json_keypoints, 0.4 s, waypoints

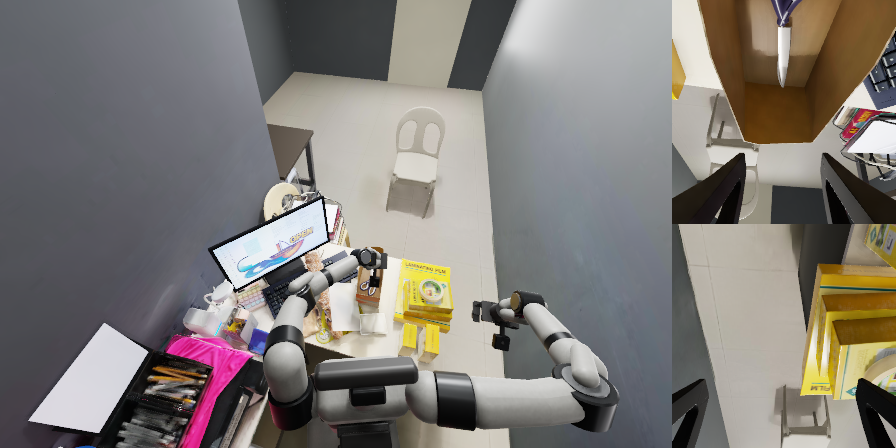R 214 -483 271, 20 -6 -98, 28 96 0, 89. L 532 -146 176, 48 -10 -87, 17 99 -2, 44. Camera -98 47 1231, 63 -3 -77, -8 -100 -2
{"right": {"points": [190.6, -476.8, 388.8, 198.8, -535.8, 271.2, 229.4, -431.1, 271.4]}, "left": {"points": [475.1, -134.5, 281.2, 537.8, -114.9, 175.8, 526.9, -177.8, 177.0]}}

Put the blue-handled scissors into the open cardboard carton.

{"right": {"points": [190.7, -476.8, 388.8, 198.9, -536.2, 271.2, 229.8, -430.6, 271.5]}, "left": {"points": [471.7, -112.3, 326.7, 527.3, -80.4, 217.1, 512.0, -162.1, 217.1]}}
